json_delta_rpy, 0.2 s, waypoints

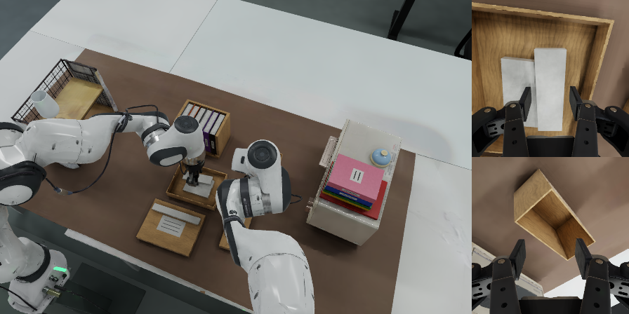R 519 -236 193, 35 3 -94, 54 81 22, 55. L 489 14 30, 0 0 -100, 99 17 0, 51. Camera 5 -341 1189, 46 19 -87, 38 -93 0

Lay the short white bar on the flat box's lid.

{"right": {"position": {"x": 0.0, "y": 0.0, "z": 0.1}}, "left": {"position": {"x": 0.1, "y": 0.0, "z": 0.0}, "grip": 0.53}}
